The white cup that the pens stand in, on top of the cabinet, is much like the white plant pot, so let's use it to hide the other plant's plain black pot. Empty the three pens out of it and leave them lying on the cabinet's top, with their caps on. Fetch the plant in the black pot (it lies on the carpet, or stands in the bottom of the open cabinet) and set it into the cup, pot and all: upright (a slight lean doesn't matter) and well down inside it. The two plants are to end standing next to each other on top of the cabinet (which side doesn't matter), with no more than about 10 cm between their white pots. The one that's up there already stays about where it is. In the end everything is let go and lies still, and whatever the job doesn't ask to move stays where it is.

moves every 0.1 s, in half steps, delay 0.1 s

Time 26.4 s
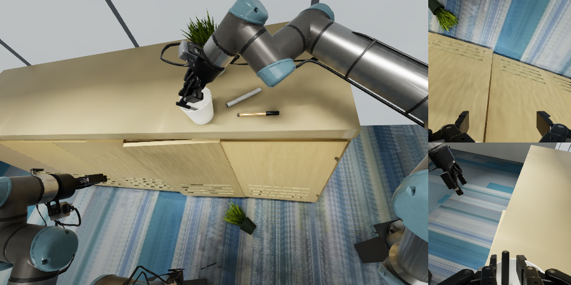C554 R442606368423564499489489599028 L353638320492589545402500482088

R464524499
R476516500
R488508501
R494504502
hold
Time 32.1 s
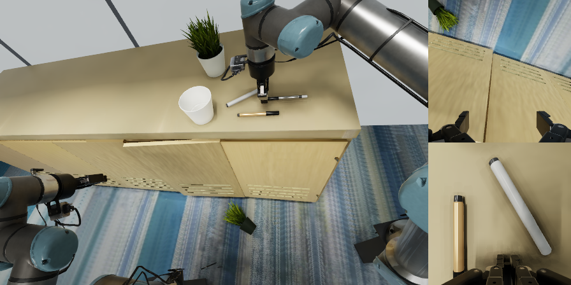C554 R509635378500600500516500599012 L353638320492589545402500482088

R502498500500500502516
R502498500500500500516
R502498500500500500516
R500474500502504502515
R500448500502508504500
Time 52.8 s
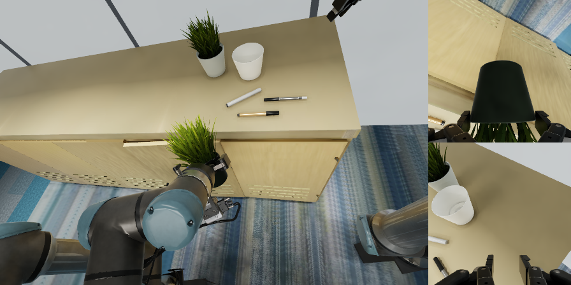C554 R563591405459585532580517557036 L460619319491573567405514472085

L551310602535520517490
L564346637533518516490
L574378664533516516490
L583416684529514514490
L588442699527514514490
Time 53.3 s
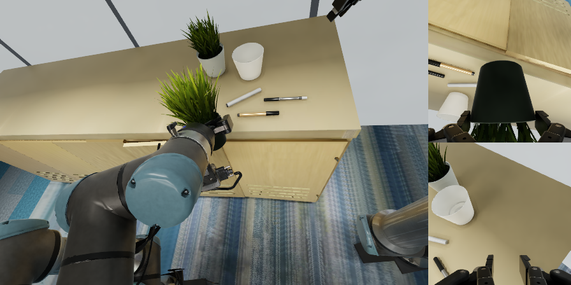C554 R563591405459585532580517557036 L469594337492560579402510483085

L591462707525514512490
L591474711525512512490
L591482713523512512490
L591484715523512512490
L591488713523512512490
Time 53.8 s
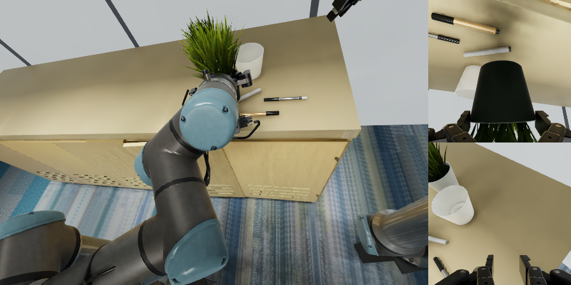C554 R563591405459585532580517557036 L483589368495549587401505491085

L593488713523512512490
L586490697521512510490
L579492680519510509490
L564494645516508507490
L550496614514506505490
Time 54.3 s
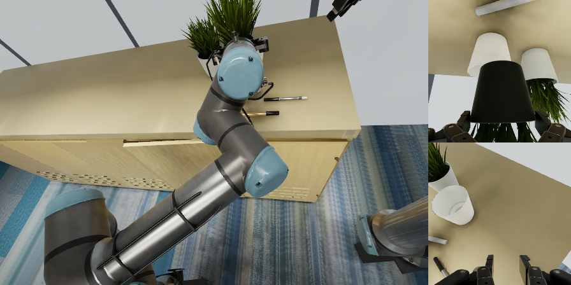C554 R563591405459585532580517557036 L496587397498540592400500497085

L533498575510504503490
L521500546506502502490
L512502525
L507502513
L506502506
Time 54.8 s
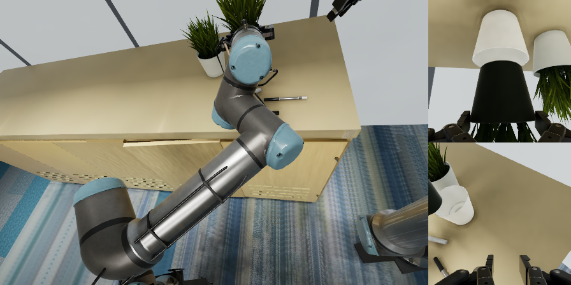C554 R563591405459585532580517557036 L500587406499536593400499499085

L504502502
hold
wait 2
L498508524
L497518548
L495544566498500500490
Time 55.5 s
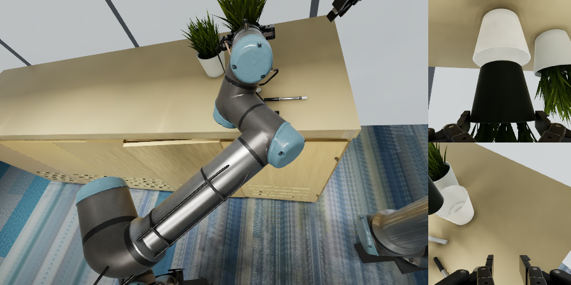C554 R563591405459585532580517557036 L500587408498536593400498499085

L492570578
L496594562
L497612544
L498608526
L499598512
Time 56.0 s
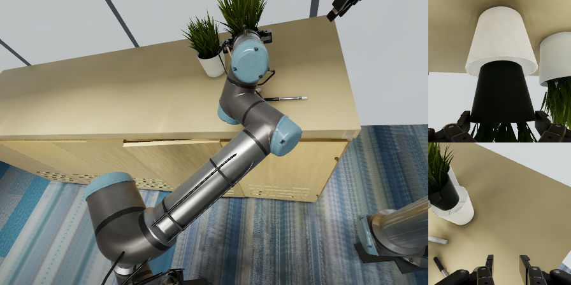C554 R563591405459585532580517557036 L500599417498536593400499499085

L500578506
L500562502
L500542500
L500528500
L500516500
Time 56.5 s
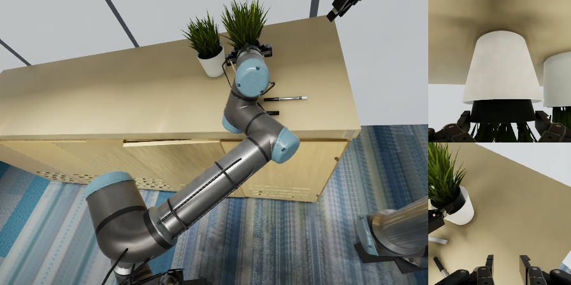C554 R563591405459585532580517557036 L500609418498537593400499499085

L500508500
L500504500
hold
hold
L498502500500502502514
hold
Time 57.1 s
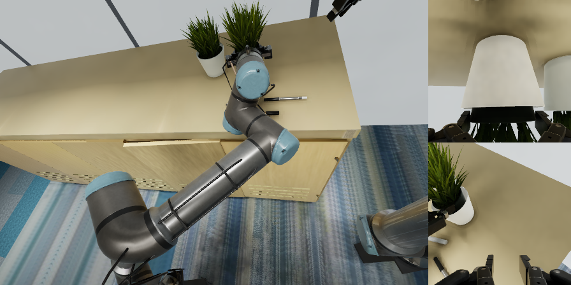C554 R563591405459585532580517557036 L500610418499537593400498499085

L498500498
hold
L499490480
L499482462
L502468422
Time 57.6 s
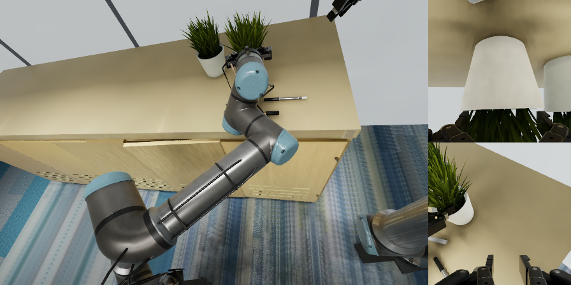C554 R563591405459585532580517557036 L499610417499537593400498500088

L502454386
L502442358
L501436340
L501438346
L500442358
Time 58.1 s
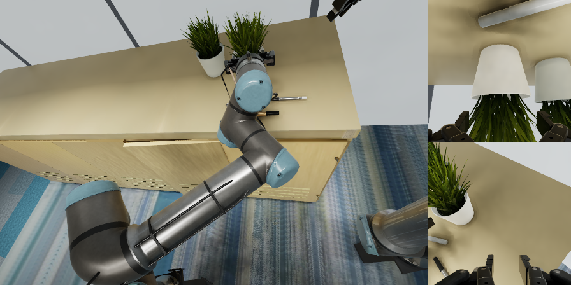C554 R563591405459585532580517557036 L500603399499537593400498500088

L500454386
L498462410
L500474440
L499484464
L499490480
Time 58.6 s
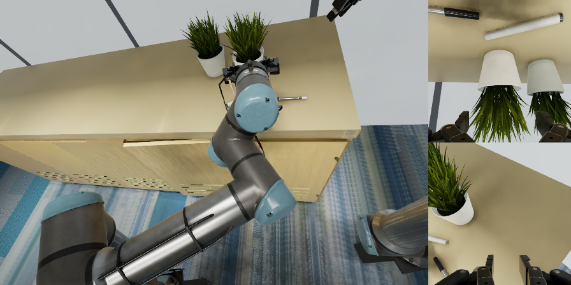C554 R563591405459585532580517557036 L500597384499537593400498500088

L499494490
L500496494
L500496496
L500498496
hold
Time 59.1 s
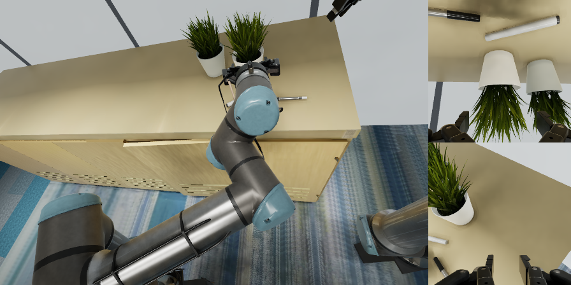C554 R563591405459585532580517557036 L500597383499537593400498500088

hold
hold
hold
hold
hold
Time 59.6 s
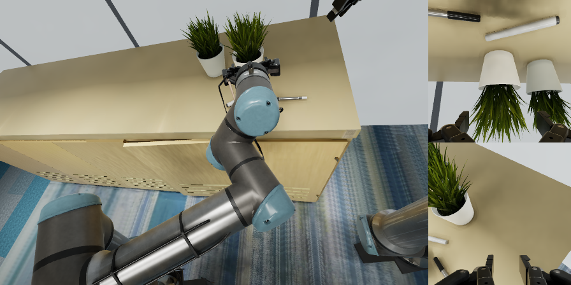C554 R563591405459585532580517557036 L500596383499537593400498500088

hold
hold
hold
hold
hold
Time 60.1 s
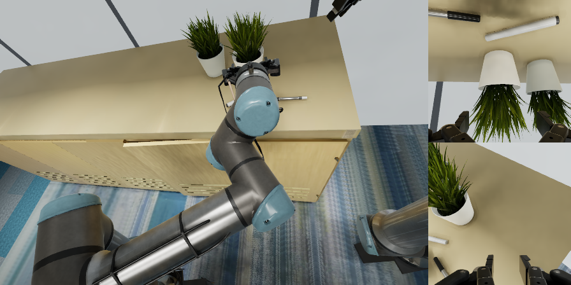C554 R563591405459585532580517557036 L500596383499537593400498500088

done
